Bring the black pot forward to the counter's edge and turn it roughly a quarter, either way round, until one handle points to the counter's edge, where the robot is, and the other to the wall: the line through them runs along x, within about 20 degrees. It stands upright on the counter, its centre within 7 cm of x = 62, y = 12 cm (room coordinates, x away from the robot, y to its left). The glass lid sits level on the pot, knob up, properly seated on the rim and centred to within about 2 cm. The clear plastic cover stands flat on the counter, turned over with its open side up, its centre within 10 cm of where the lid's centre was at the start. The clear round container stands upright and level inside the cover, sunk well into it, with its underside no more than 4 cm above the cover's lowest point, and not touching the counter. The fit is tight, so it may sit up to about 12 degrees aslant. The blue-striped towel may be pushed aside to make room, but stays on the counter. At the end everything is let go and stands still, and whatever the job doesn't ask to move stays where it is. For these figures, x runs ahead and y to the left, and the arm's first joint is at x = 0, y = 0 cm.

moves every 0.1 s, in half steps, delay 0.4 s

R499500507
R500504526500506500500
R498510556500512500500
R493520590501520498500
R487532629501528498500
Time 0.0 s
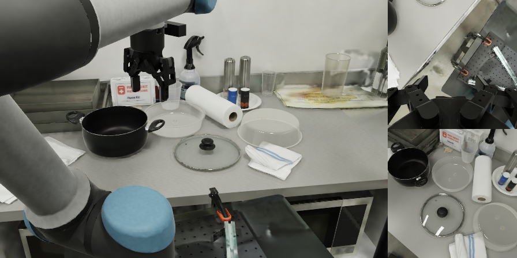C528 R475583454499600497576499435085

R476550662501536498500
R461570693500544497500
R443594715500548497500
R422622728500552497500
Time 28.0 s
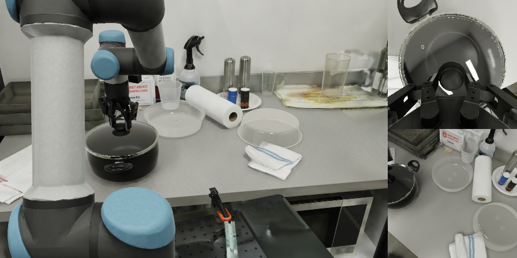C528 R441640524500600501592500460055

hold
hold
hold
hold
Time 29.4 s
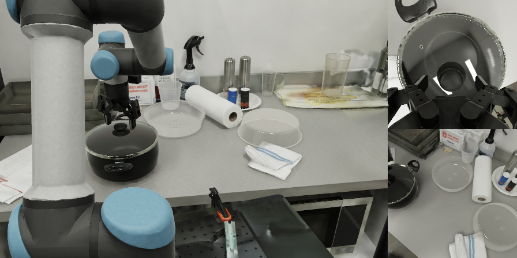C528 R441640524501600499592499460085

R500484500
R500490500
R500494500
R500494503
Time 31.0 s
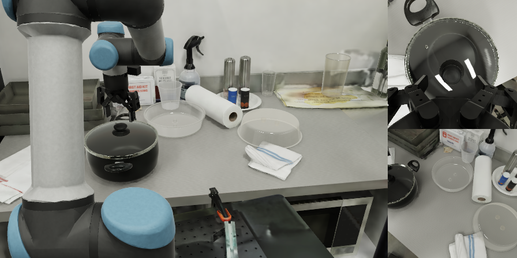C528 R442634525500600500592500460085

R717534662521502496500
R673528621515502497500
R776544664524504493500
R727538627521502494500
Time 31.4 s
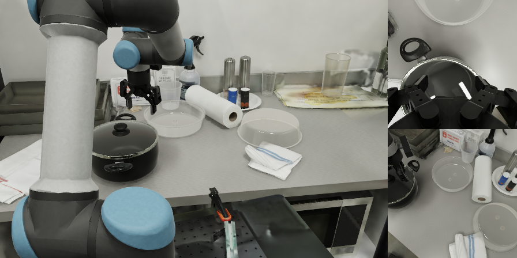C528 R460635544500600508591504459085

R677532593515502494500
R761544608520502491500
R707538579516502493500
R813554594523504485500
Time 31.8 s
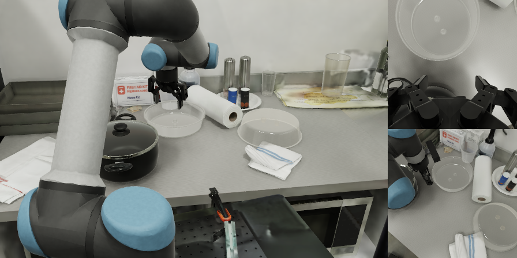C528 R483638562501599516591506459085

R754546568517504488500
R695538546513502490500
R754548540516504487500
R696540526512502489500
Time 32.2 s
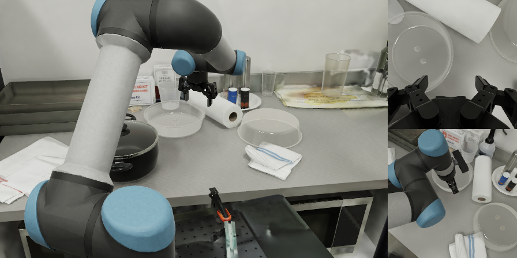C528 R510642574504597524591506459085

R762552521515504484500
R706542511510502488500
R723546502511502486500
R688542494510502488500
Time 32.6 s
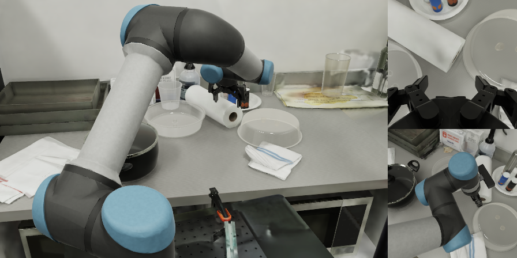C528 R538646582509595531591505458085

R641534492508502491500
R592526492505502494500
R552518493
R527514496
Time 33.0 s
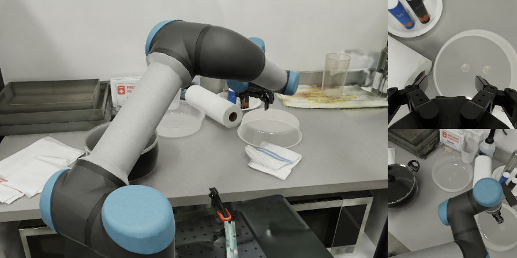C528 R565651584515592536590502457085

R514512496
R507510498
R504510498
R501506498
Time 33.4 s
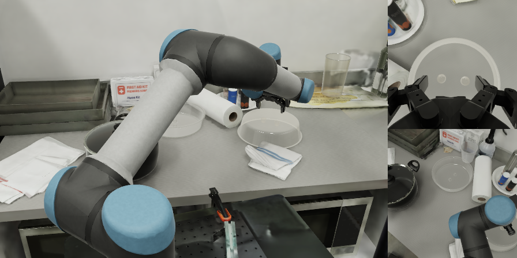C528 R578653584518591538590500457085

hold
hold
hold
hold
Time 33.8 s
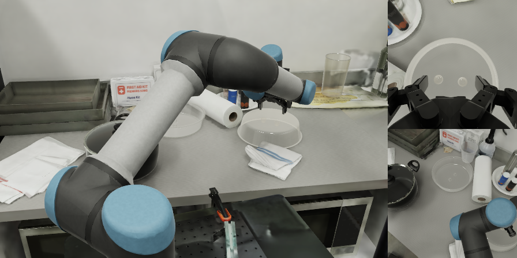C528 R580654583519590538590500456085

R497512500
R497524500
R497534500
R497544500
R497548500
R496552499
R496542499
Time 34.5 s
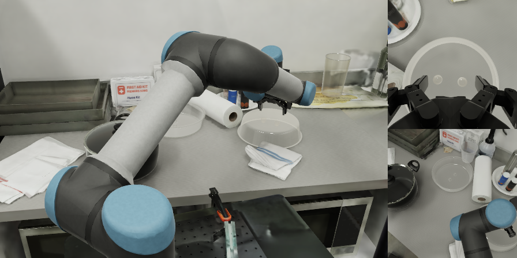C528 R580655583519590538590500456085

R496536499
R496534499
R496530499
R496526499
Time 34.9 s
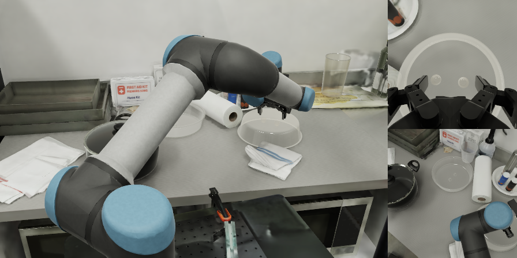C528 R580660583519590538590500456085

R506524492
R515522484499502502500
R525520479496504502500
R533518473496506502500
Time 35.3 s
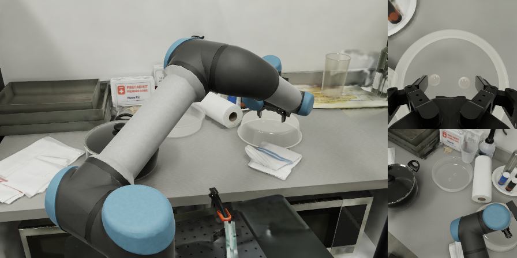C528 R580663583519590539590500456085

R537516471496506502500
R541516469496506502500
R542514467499506502500
R541514469499506502500
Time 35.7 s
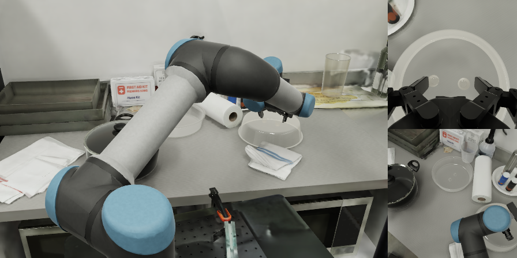C528 R582664583519590539590500456085

R539514468499506502500
R539512468499506502500
R541510466497506500500
R541508466497508500500
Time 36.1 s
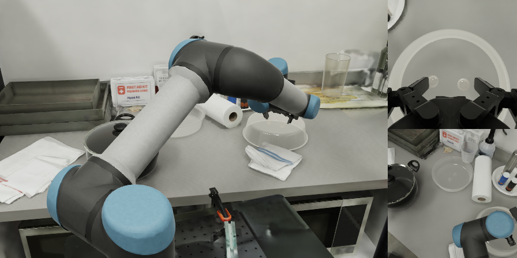C528 R587665580520590538589500454085

R541506466497508500500
R542504467499508502500
R542504467499508502500
R541502469499506502500
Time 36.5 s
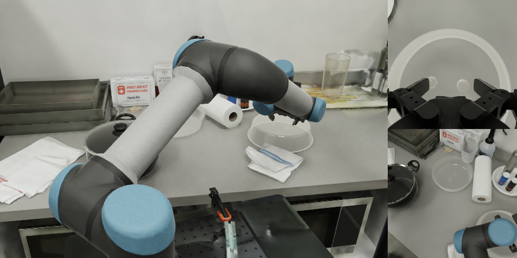C528 R591666577521590538588500452085

R539502468499506502500
R539500468499506502500
R539500468500506500500
R541500466500506500500
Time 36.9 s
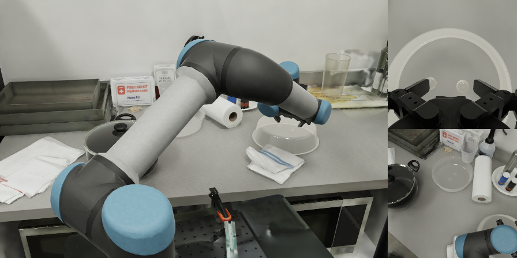C528 R596666573522590537586500449085

R541500466500506500500
R541500466500506500500
R541500466499506502500
R538500466499506502500
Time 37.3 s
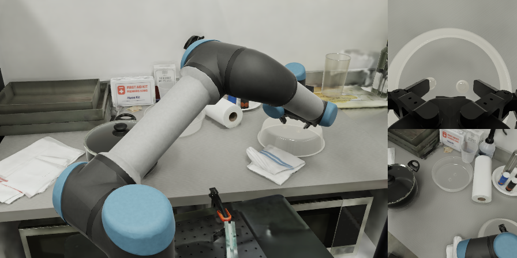C528 R601666570522590536585500447085

R538500466499506502500
R538498466497506500500
R536498465498506499500
R536500465498506499500
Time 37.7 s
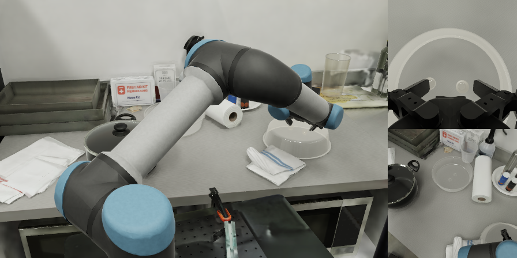C528 R606666567523590536584500445085

R538500464500508500500
R538500464500508500500
R539498465499508502500
R536498465499506502500
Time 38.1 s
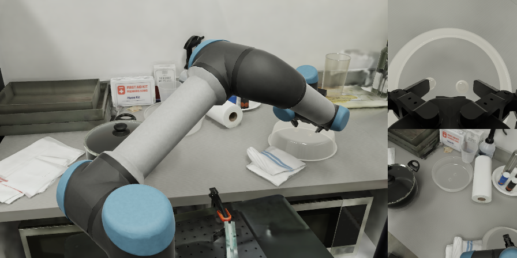C528 R611666563524591535582500443085

R536498465499506502500
R536498465500506500500
R536498462500506500500
R536498462500506500500
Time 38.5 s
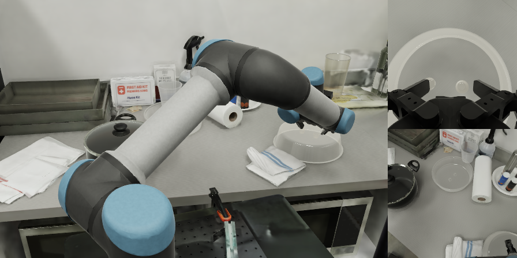C528 R615666559525590534581500441085

R536498462500506500500
R536498462500506500500
R536498462499506502500
R535498464499506502500
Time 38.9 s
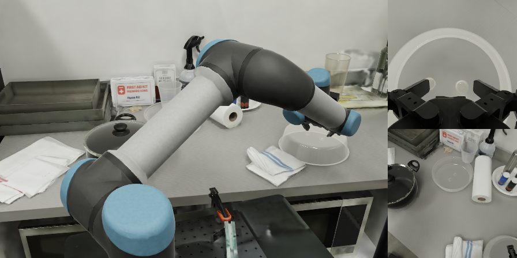C528 R620666555526590534579500439085

R535498464499506502500
R533500463500506500500
R533500463500508500500
R534500461500508500500
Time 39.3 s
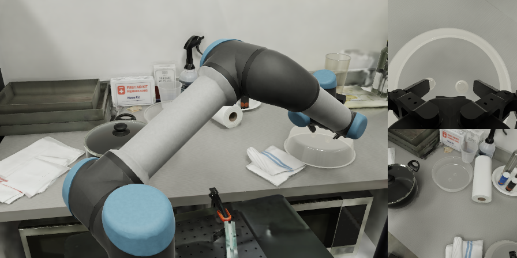C528 R624666551527590533578500437085

R534498461500508500500
R534498461499506502500
R536498459499506502500
R533498463497506500500
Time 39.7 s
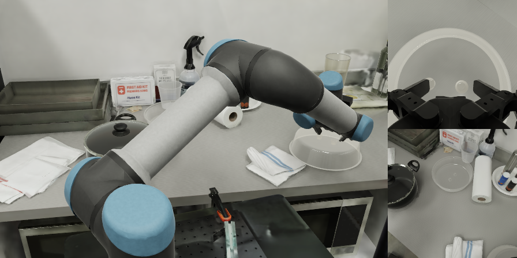C528 R628666547527590533576500435085

R532498461498506499500
R532498461500506500500
R531498458500506500500
R531498458500506500500
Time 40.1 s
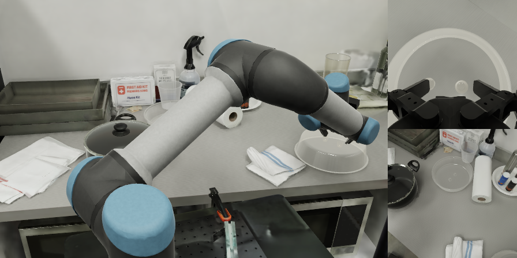C528 R632666543528591532574500433085

R531498458500506500500
R531498458499508502500
R531498458499508502500
R532498461499506502500
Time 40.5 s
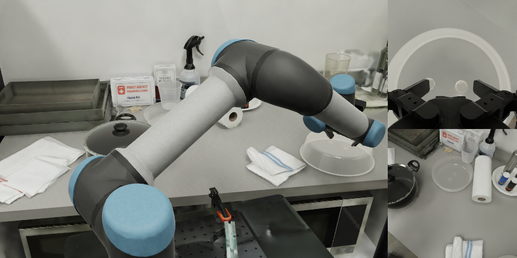C528 R636666539529590531573500431085

R531500458500506500500
R531500458500506500500
R530500457500506500500
R530498457500506500500
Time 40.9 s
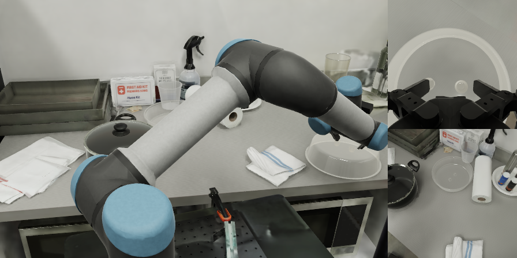C528 R640666534530591530571500429085

R530498457499508502500
R530498457499508502500
R530498457499508502500
R529498459500506500500
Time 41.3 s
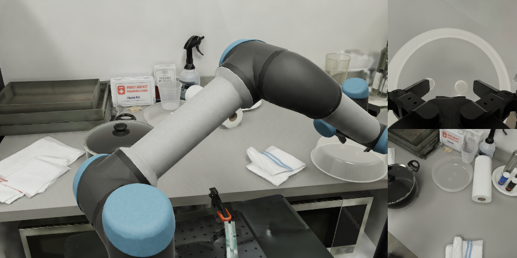C528 R644666530531590530569500428085

R527498458500506500500
R527500458500506500500
R527500458500506500500
R527500458499506502500
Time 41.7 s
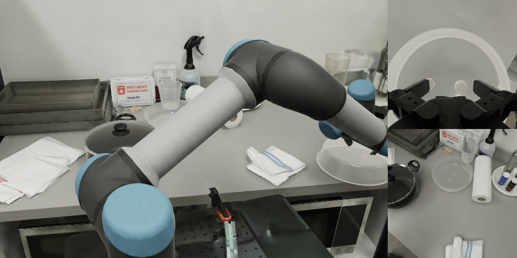C528 R648666525531591529567500426085

R527498458499506502500
R524498461499506502500
R523498462
R521498465500506500500
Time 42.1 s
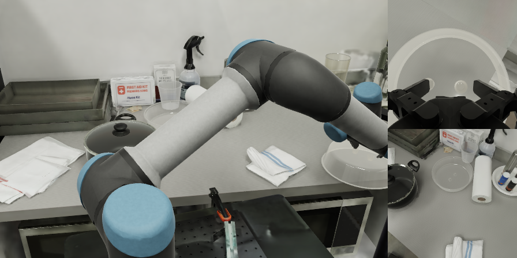C528 R651666521532590528565500424085

R514498473
R508486481505512504500
R505474488509518508500
R501466493512522510500
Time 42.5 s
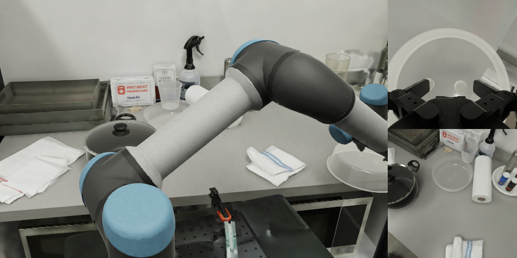C528 R654666517532591527563500423085

R500458497515528513500
R498454499519530515500
R498454499519530515500
R497464497514524511500
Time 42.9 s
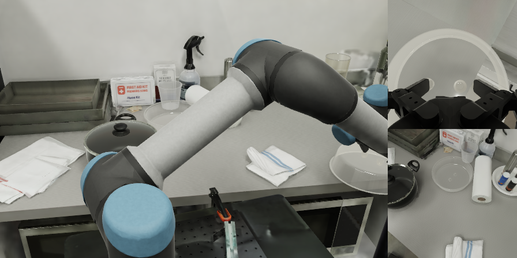C528 R656665514533590527560502420085

R497474497509516508500
R497482497506510505500
R498488499
R498492499
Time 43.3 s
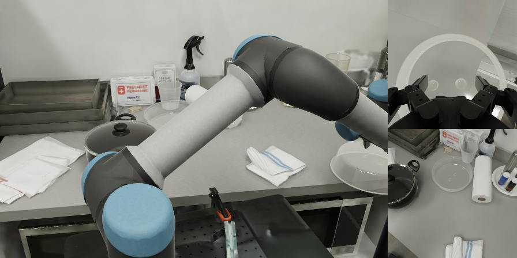C528 R656661514531590530550511414084

R498494499
R498494499
R498496499
hold
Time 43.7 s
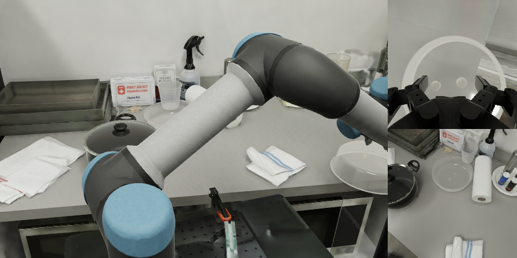C528 R656659514530590531545515412084

hold
hold
hold
hold
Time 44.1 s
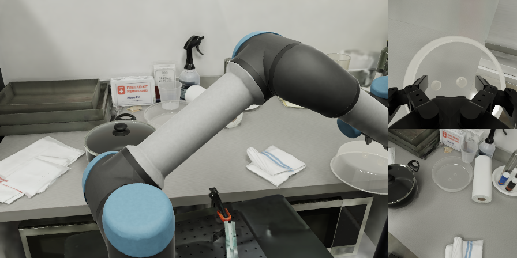C528 R656658513530590531545516412084

R495498491507510504500
R487496481514520509500
R486496479515522510500
R483492473521528512500
R481492469523532513500
R482492472521530512500
R481490469523534513500
R478490467524536515500
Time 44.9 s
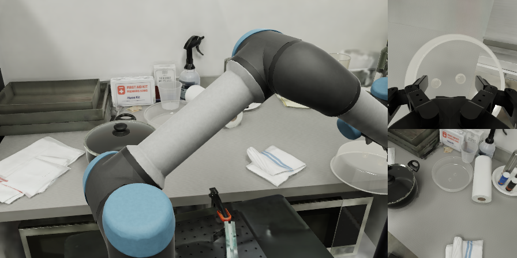C528 R655658512530590533539521410084

R482490472521532515500
R480490471523532516500
R480490468526534516500
R482492472523530513500
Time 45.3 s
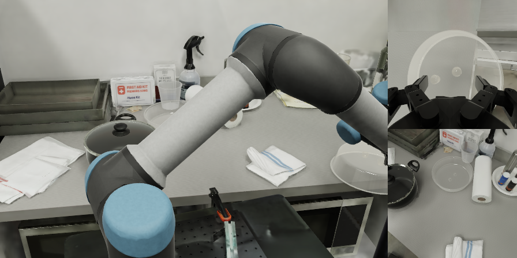C528 R652657508529588537526530408084

R481490469524534515500
R480490468524536515500
R482490472520532514500
R480490468521534515500
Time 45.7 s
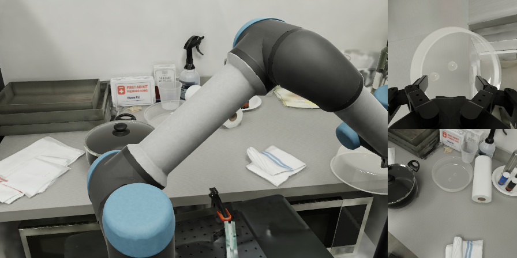C528 R650656504529586542511540409084

R478490467524534515500
R482492472523530513500
R481490469524532515500
R480490468526534516500
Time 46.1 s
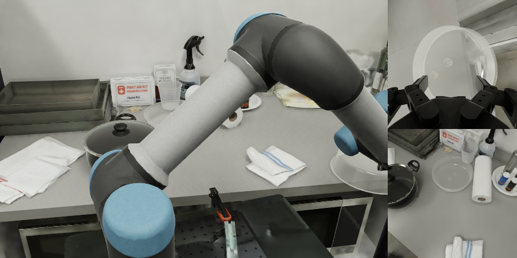C528 R647655501530584546495549413084

R482490472523530513500
R480490468524534515500
R478490467524536515500
R483492470521532515500
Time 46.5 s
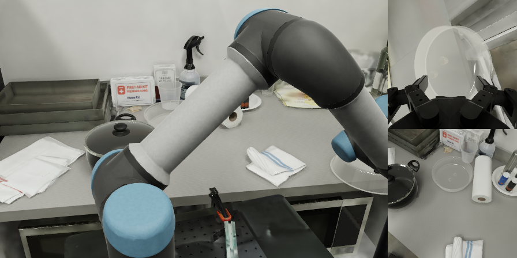C528 R645654497531581549481556419084

R486504476522522508500
R488518483521514499500
R492530488522508492500
R493540489523504488500
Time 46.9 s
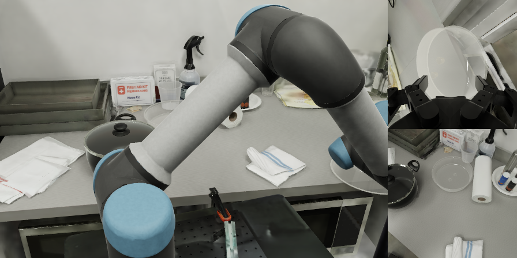C528 R642653493533578553466562429084

R495536493519502490500
R495538493519500490500
R495542493519500490500
R495546493519500490500
